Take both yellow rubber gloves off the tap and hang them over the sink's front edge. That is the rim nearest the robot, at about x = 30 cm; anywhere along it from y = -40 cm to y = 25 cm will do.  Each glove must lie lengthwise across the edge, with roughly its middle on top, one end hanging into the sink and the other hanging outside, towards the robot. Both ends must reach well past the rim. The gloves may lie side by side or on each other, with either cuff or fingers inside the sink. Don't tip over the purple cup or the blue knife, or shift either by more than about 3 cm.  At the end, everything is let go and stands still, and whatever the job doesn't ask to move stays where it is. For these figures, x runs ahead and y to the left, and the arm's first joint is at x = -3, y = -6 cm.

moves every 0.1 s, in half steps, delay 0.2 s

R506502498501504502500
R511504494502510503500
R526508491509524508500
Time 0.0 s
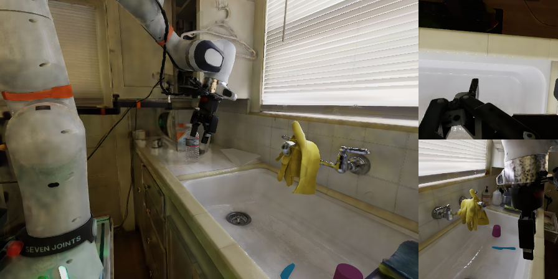C511 R489540438472596496450489586084e428436360

R539512486514536512500
R553516481518546514500
R560520480518552514500
R560520480518554514500
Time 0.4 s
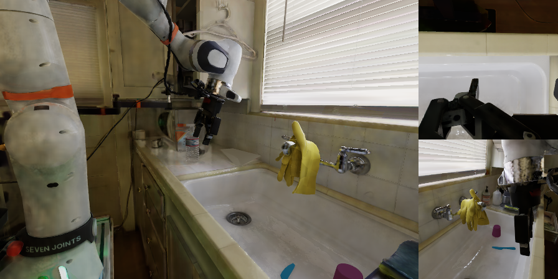C511 R493541436467594504462482591084e429436360

R557520483518554514500
R558520484518554514500
R558518484518554514500
R560518483518556514495
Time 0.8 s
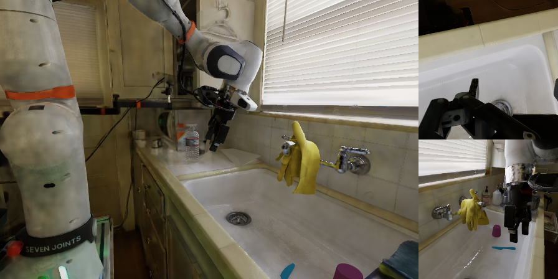C511 R501544432463590522489472595084e433436359

R560518483516556515495
R560520480518556517495
R560520480518556517500
R562520479518556517500
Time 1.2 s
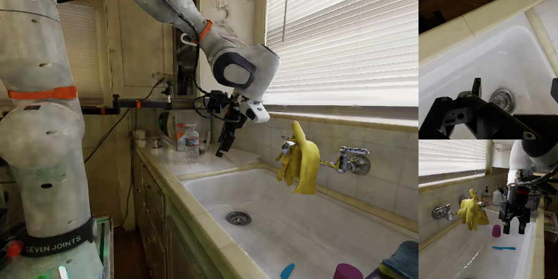C511 R511547429464583543520462590079e436436358

R562520479516556515500
R563518481516556515500
R562518479516556515500
R562518479516554518500
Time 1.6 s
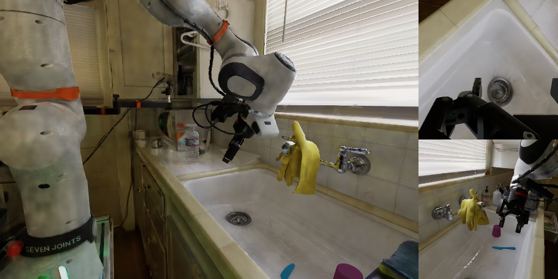C511 R518549426471576558543457579078e439437358

R562518476516554518500
R562518476516554518500
R564518475516554518500
R564520475516554518495
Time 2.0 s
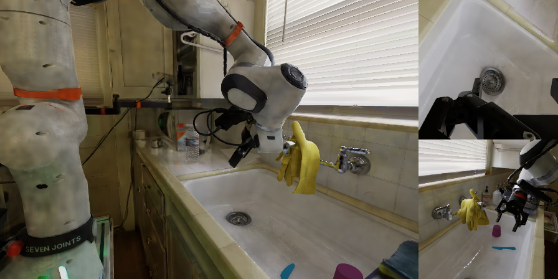C511 R527551423481568571565455561078e443438357

R565520474516554518495
R564520472516556518495
R564520472516556518500
R563520471516556518500
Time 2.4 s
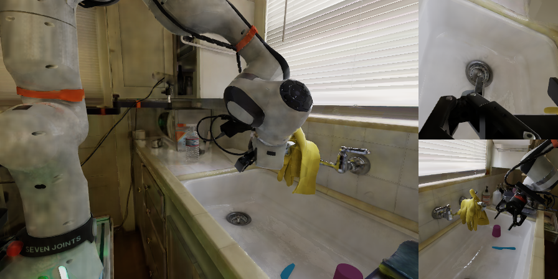C511 R536554420496560580582456537073e447439357

R563518471517554520500
R563518471517554520500
R565518470517554520500
R562520469517554520500
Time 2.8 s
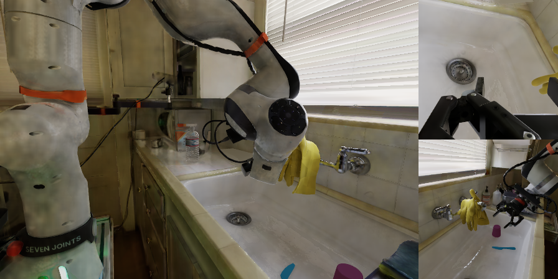C511 R545557417514552584592462509072e450440358

R562520469517554520500
R559520469516552518500
R553518471513546518500
R544514475512538516500
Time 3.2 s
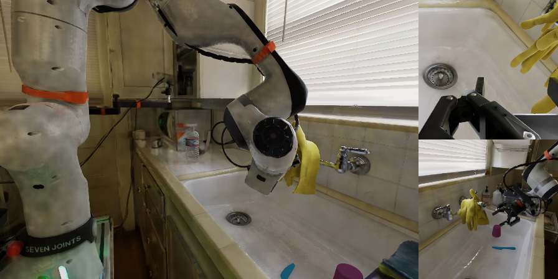C511 R554559413532546583593470481072e454441358

R539512479511532514495
R534508482508528511495
R532508483507526510500
R529508486506522511500
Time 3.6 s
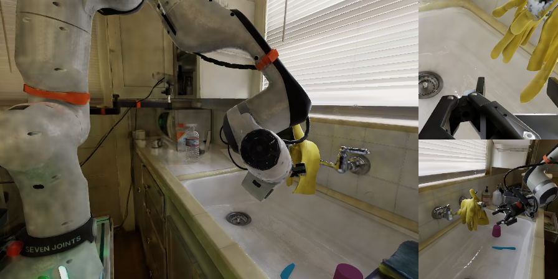C511 R559561410543543579590477464067e456442359

R528508487504520509500
R521506492503516508500
R524504492503516508500
R525506494503516508500
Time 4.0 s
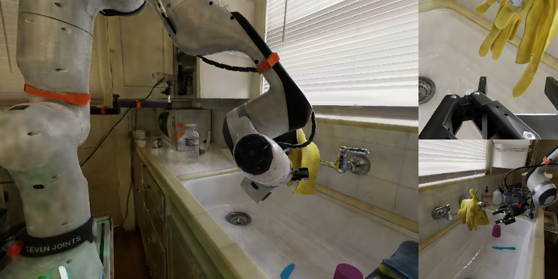C511 R562562408549542576587481455067e457443359

R522504496502514506500
R517504500502510506500
R514504502501506504500
R514502502501504504500
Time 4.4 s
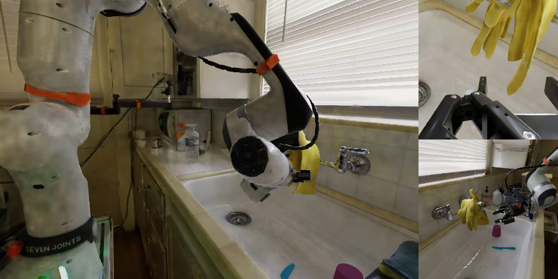C511 R563562407552542575585483451067e457443359

R514502502
R514500502
R511502502
R507502500
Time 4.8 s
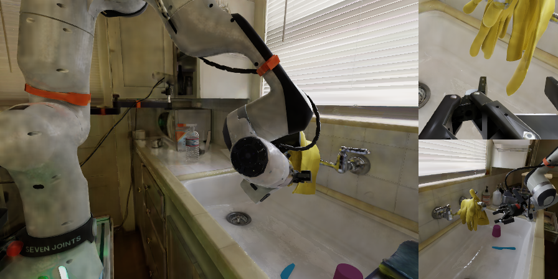C511 R564562407552542575585484450067e457443360

hold
hold
hold
hold
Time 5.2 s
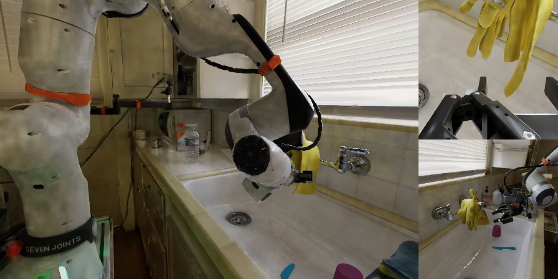C511 R565563408552543574585485449067e458443360

hold
R504500502
R509504506
R525512517
R539520526
R548526531
R551530535
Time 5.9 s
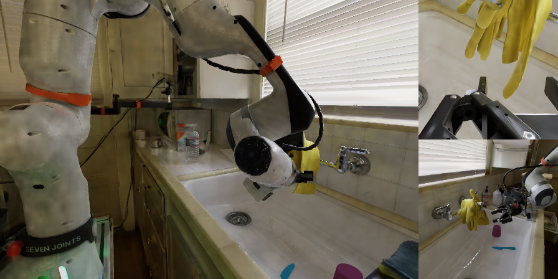C511 R567563409552542574585485449067e460445361

R545530531
R539526526
R534522522
R529516519
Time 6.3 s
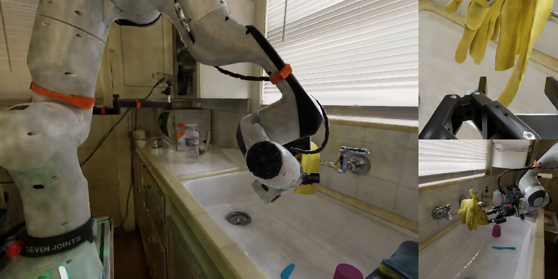C511 R574566413552542574585485449067e466448363

R523512518
R520512517
R515510514
R514510512
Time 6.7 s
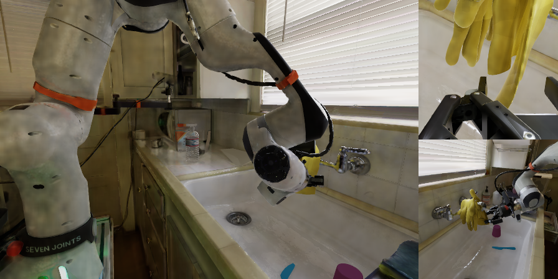C511 R577568415552542574585485449067e469451364

R514510512
R511508512
R507506510497500500460
R503504508497500500460
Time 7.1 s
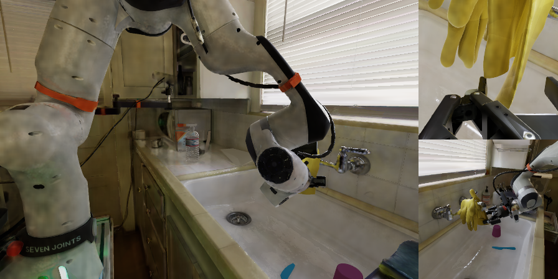C511 R579569416552542574585485449067e471452365

R502502506497500500460
R501500504497500500460
R501500504497500500460
R501500504499500498462
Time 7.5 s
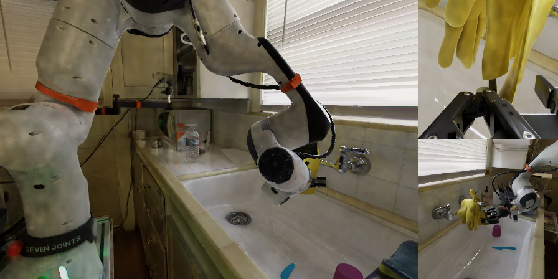C511 R580570417552542574585485449038e471452366

R500500503500500500471
R502500499500500500480
R502500496500500500488
R502500496500500500489
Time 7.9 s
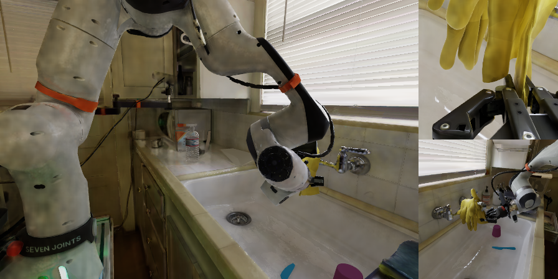C511 R580570418552543574585485449010e471452366

R500502497500500500489
R499502498500498500489
hold
hold
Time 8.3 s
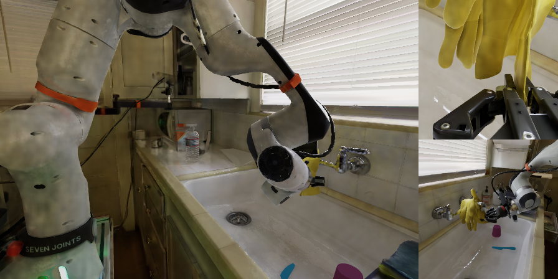C511 R580570417553543573584484449010e471452366

hold
hold
hold
hold
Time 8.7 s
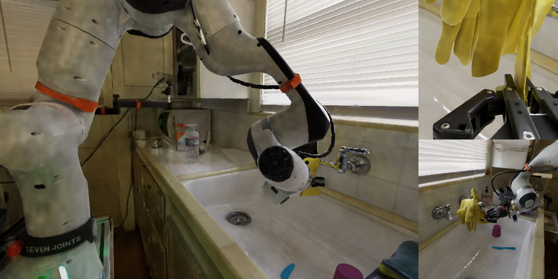C511 R580570417553543573584484449010e471452366

hold
hold
hold
hold
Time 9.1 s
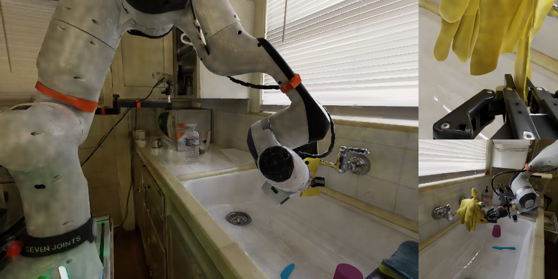C511 R580570417552543573585484449010e471452366

hold
hold
R501494492
R504490485
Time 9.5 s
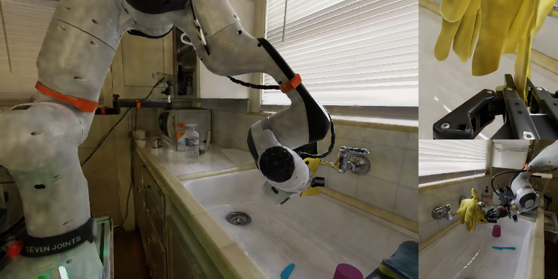C511 R580570417552543574585484450010e471452366

R510478460
R515468439
R516442428
R513420423
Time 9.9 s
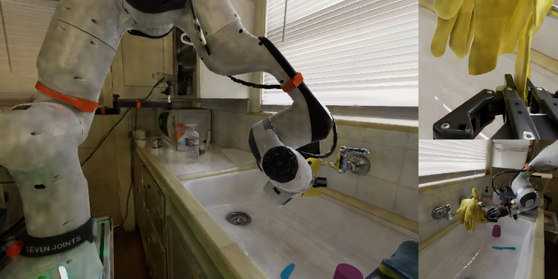C511 R581569414551543574585485450010e471452365

R506388434
R501362447
R493346458
R489342461
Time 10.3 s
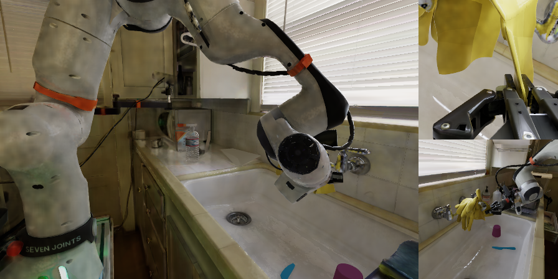C511 R585558404551544574585485450010e467448361

R487342465
R485346469
R483350478
R485350484
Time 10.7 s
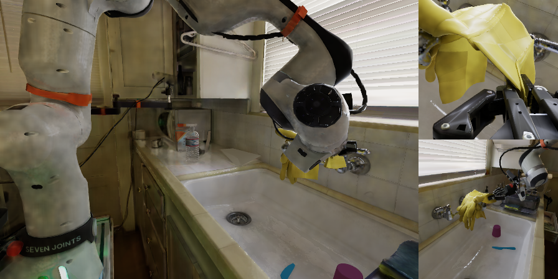C511 R587535399550542575586485451010e456442357

R475354483497500500490
R465356483496496498490
R443364480494488499490
R423370480496480501490
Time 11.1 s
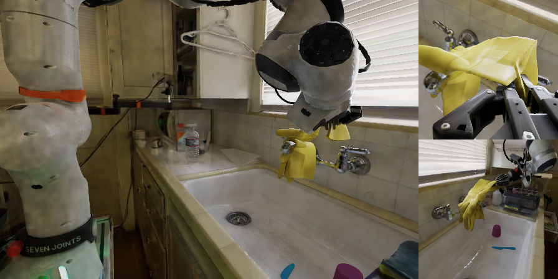C511 R584514398548544576587485453010e445438353

R408394484498474501490
R400416487498470501490
R410444492500474500490
R404470499498472501490
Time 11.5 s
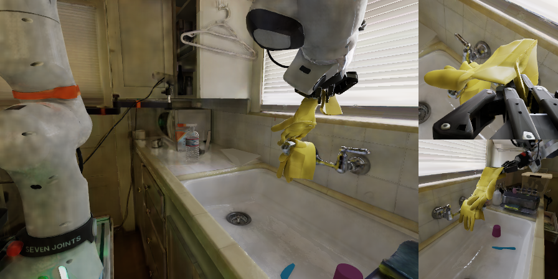C511 R574498396538546580592485465010e434436350

R398486506498470501490
R394494509498468501490
R390496509500466500490
R390496509500464497490
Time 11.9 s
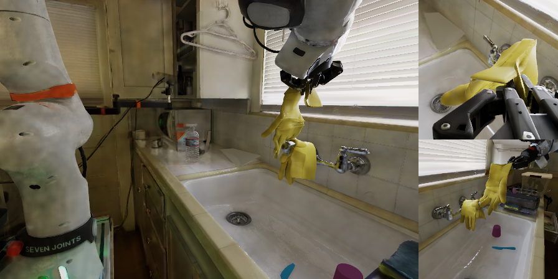C511 R561496396524549584597488480010e429435348

R390496509502464496490
R391500511500464493490
R391504514501464492490
R392506518500462490490
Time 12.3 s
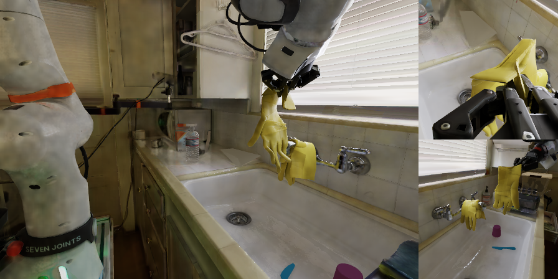C511 R546498397507550586600491497010e425435347

R418502514502472489490
R419502515502472489490
R414506519500470487490
R403510524500466487490
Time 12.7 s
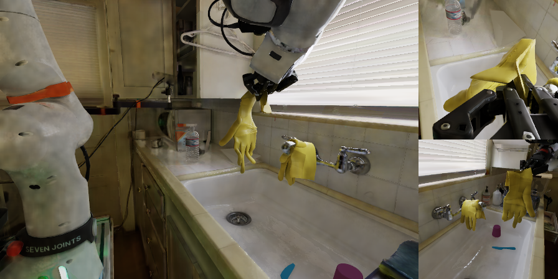C511 R533500399493551586599491513010e422435346

R422504523502474489490
R421506524502472489490
R413508524500468487490
R403512527500464487490
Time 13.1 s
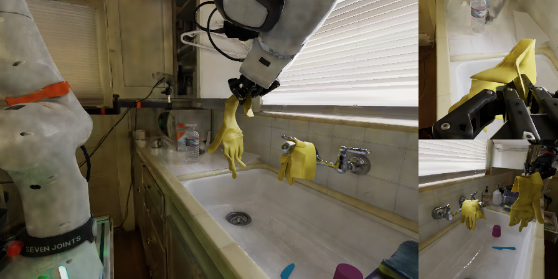C511 R522503401482552583596491527010e419435345

R397512529502462486490
R395514530502462486490
R394514529502462486490
R418508524503472488490
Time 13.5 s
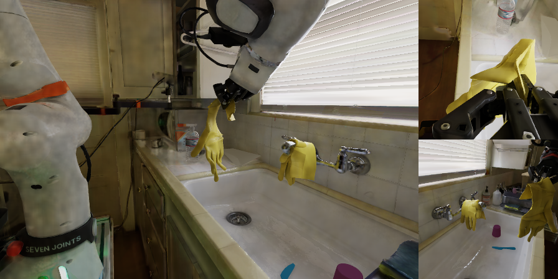C511 R508507403468554578589490544010e416436344

R418508524503472488490
R413510524503468488490
R403514524500464487490
R422510523502470489490
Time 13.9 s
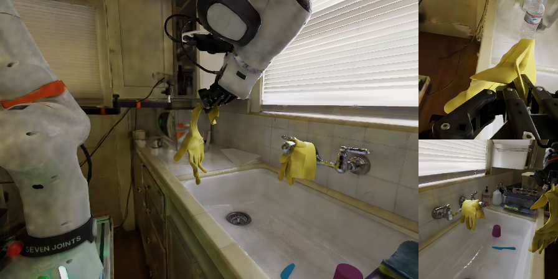C511 R496509406458555572582489556010e413436344

R421510524503470488490
R415512523503468488490
R403516524503464488490
R421512521503472488490
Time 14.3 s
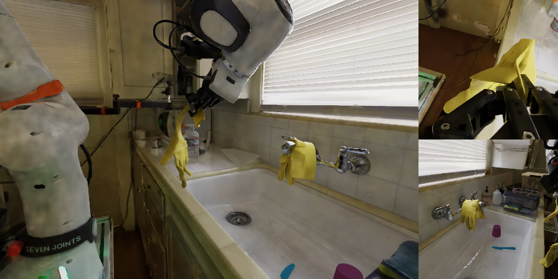C511 R485512408448557564572489568010e410437343

R424522519503472488490
R426534518505472486490
R429540515505474486490
R446560515506480485490
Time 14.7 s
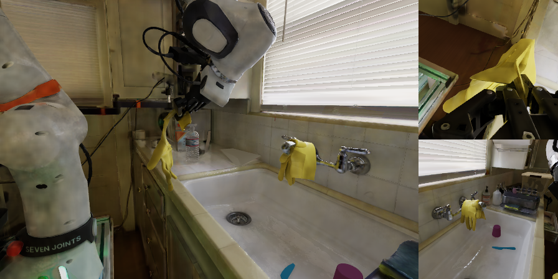C511 R474516411441558556562489578010e407437342

R467576512508486484490
R483592510508492481490
R492572509508496484490
R500576510510498483490
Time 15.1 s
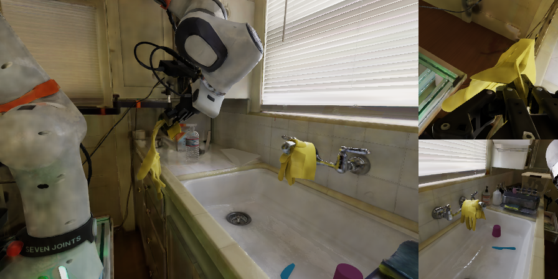C511 R467525411438559551555487582010e406437342

R508582514510498483490
R512594516510498480490
R509574518511498484490
R516574525512502483490
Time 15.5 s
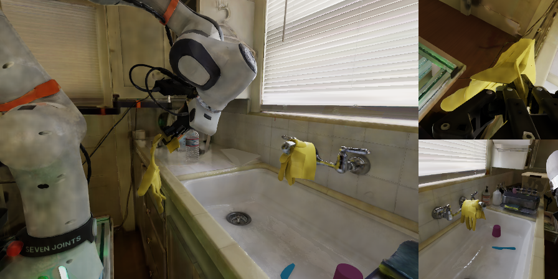C511 R467537411440561552554483583010e408437343

R527576530514504482490
R530578530514506479490
R538584534516506481490
R547586537516508481490
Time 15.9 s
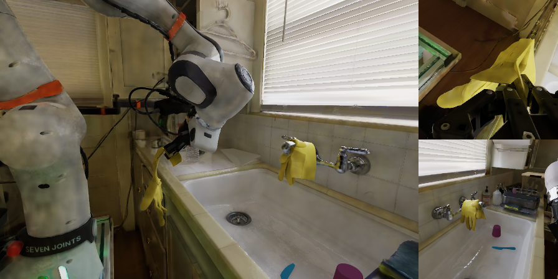C511 R469548412444563555554478581010e414436345

R549576536514506482490
R559572539512506483490
R569566543511506484490
R573558545511506484490
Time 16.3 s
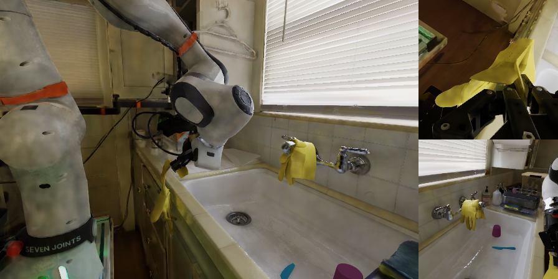C511 R475560416451563560556470577010e425435350

R580558548509506486490
R584560550510506487490
R578554544509506488490
R578556544509506488490
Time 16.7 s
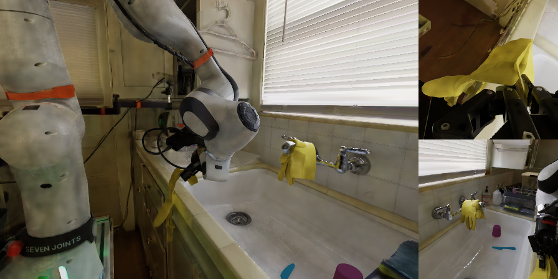C511 R483566420455562564558466574010e436436355

R577556543507506490490
R570548540507504490490
R563544538506504491490
R557538537504504489490
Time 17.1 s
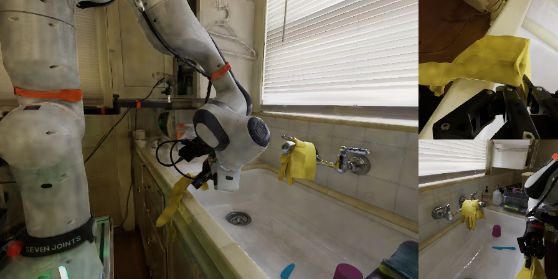C511 R491573424457561567560464571010e447439361

R551532535504504489490
R545526531504502489490
R540522527504502489490
R537518527504502489490
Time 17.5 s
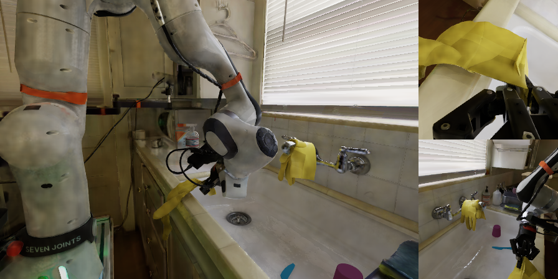C511 R496578427458560568561463570010e454442365

R535516527504504489490
R533514525504504489490
R532514523504504489490
R530512520503502490490
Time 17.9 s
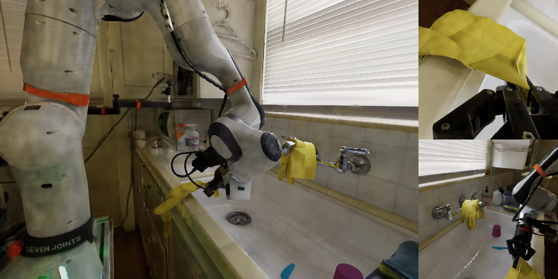C511 R499580428458560569561463570010e457444366

R526510518503502490490
R522506519503502490490
R519504518503502490490
R518502517504502489490
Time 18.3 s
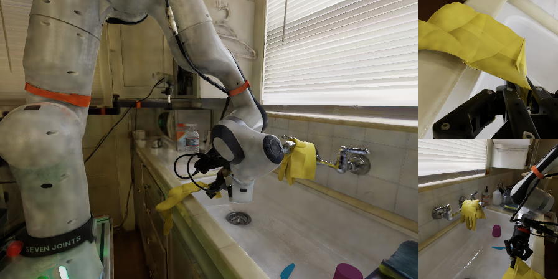C511 R501581429459560569561463570010e459445367

R518502517504502489490
R514502512503502490490
R509502506
R504500502
